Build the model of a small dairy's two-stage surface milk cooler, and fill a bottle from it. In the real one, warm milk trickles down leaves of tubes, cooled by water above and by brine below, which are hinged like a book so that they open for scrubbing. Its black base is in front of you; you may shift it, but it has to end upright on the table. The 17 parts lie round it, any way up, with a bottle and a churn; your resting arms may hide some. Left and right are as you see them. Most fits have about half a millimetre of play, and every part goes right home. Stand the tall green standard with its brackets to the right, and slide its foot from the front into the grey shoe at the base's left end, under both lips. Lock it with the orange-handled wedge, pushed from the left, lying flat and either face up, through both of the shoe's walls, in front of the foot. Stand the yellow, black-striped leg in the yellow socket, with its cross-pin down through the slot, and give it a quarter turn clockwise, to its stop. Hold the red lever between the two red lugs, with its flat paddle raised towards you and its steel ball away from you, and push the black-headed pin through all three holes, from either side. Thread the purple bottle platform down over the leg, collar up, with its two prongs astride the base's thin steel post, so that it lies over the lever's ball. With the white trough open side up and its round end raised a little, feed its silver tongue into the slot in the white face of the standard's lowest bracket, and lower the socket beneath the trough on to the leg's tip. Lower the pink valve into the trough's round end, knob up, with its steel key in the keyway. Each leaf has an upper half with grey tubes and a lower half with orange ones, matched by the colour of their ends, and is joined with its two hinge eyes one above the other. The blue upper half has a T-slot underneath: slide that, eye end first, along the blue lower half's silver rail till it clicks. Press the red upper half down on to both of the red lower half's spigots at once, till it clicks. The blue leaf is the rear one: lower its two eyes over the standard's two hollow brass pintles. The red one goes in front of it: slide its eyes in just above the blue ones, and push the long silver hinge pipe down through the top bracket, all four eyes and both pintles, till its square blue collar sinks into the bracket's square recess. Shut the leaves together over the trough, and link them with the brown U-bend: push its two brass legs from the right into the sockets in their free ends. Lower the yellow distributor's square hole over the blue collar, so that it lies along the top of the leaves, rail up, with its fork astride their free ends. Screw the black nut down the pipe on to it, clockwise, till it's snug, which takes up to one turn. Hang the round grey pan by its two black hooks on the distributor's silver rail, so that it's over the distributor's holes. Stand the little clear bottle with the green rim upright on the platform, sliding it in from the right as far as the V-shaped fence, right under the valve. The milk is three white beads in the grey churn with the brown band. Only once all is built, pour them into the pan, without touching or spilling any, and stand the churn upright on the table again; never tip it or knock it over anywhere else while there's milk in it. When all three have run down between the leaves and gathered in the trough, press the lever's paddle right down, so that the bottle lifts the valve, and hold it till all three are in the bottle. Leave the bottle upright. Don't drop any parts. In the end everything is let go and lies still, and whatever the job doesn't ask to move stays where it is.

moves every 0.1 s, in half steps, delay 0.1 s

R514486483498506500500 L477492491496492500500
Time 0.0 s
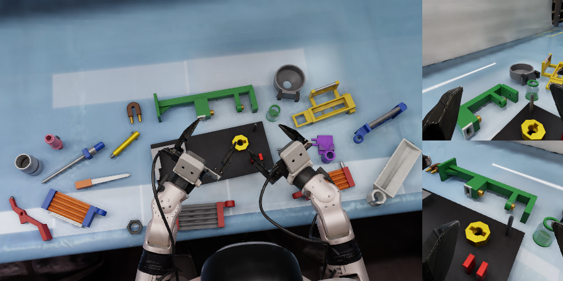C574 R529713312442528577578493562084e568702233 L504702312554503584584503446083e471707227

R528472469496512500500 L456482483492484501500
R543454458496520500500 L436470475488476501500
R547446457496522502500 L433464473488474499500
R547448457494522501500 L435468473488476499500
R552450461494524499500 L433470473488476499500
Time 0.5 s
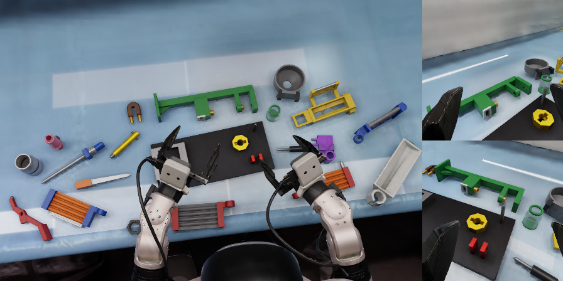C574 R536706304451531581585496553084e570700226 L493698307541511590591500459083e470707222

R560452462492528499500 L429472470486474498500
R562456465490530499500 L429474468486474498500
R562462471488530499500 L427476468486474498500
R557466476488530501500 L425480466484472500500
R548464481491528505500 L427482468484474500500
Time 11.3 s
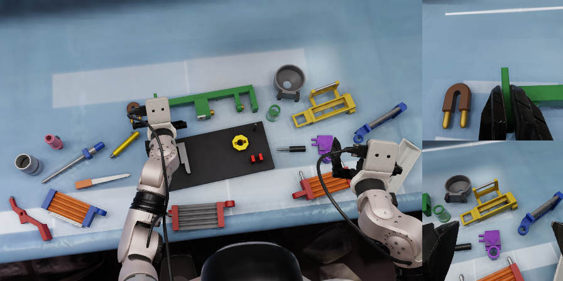C574 R572691304510549586599501488084e589680230 L468727337481551584598503520007e466696254

R449476508517480490500 L494450503502498500493
R432468513523476488500 L481426508511500505493
R434472511523476488500 L472410515521500506493
R441476508519478490500 L470406519527500507493
R443476508519478490500 L468410515529500509493
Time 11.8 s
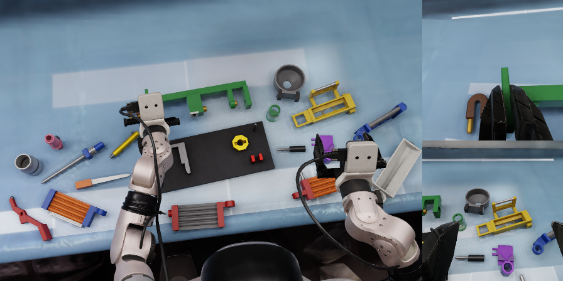C574 R561685306500537593600494502084e588682234 L463718337477548585597508522007e462695253

R441476510519478490500 L464408512533500514493
R441476510521480490500 L463408510532500516493
R439478509521478490492 L463402506536502518493
R435478509521476490492 L467400504536504518493
R441480508519478490495 L472406503534504518493
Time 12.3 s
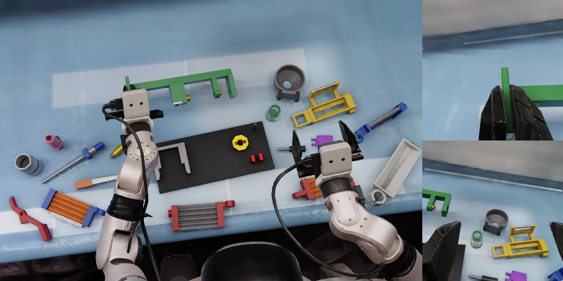C574 R549680309487523596597485517079e586684239 L455703338472530591596515524007e456693251

R439482507519478488495e493500527 L478404500534506518493
R435482507521476488495e491500529 L481400494536506520493
R441486506519478490500 L485408492532506520493
R437488507521478490495 L491404489534508522493
R431488509525476489500 L494400485536510524493
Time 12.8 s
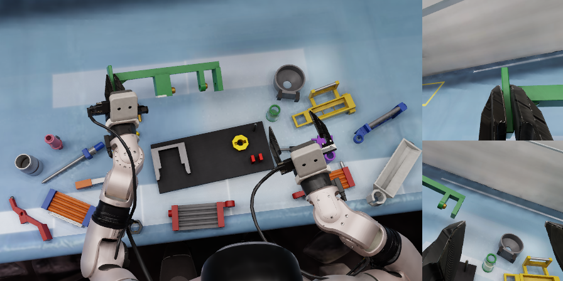C574 R536676311471510595592474530071e584685246 L450688337473509596594525524007e451691248

R443490508521480492500 L498414486530510519493
R441494508521478490495 L508412483530512521493
R429492508525474489495e486496533 L511406477531514526493
R443492508521480490500e489494529 L508420479528510521493
R437498505521478490500 L519420474528514523493
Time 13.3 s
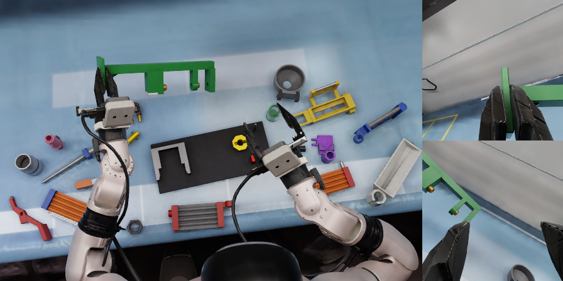C574 R522674313456498590583461540064e581686252 L450673334480488597590537523007e445689245

R429498506523474488500 L526414469529516527493
R443494506521478492500 L519428474526512523493e487494487
R441498506521478490500 L527430471526516521493e491494487
R427496504525474489500 L532426463527516527493
R441492504521478492500 L524434468524512523493
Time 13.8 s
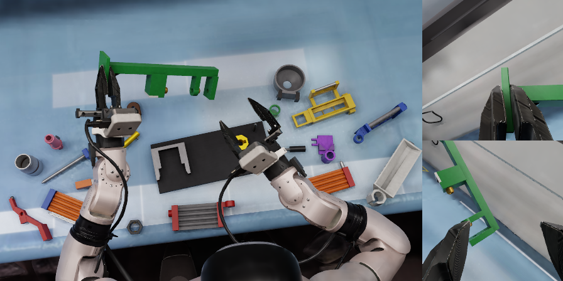C574 R510675315442490581572448546064e577686257 L455663329494474596585549519007e442687242

R447496502519480492500 L534436465524516523493
R447494502519480492500 L541440460523518527493
R456490501517484496500 L532448465520516522493
R476492497510490499500 L534454467520516520493
R488490497506496501500 L532460467518514518493
